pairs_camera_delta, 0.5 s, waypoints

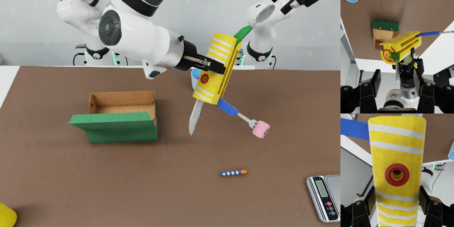R 123 -131 759, 71 12 69, -63 -33 70, 68. L 276 -277 671, -65 57 50, 22 77 -60, 55. Camera 896, 0 -59 -81

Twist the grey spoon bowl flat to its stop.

R: position x=-3 y=+9 z=+2 rotation rx=-1.4 ry=-1.6 rz=-0.7 grip=-40 | L: position x=-2 y=-2 z=-2 rotation rx=-0.1 ry=-0.4 rz=+0.6 grip=+1
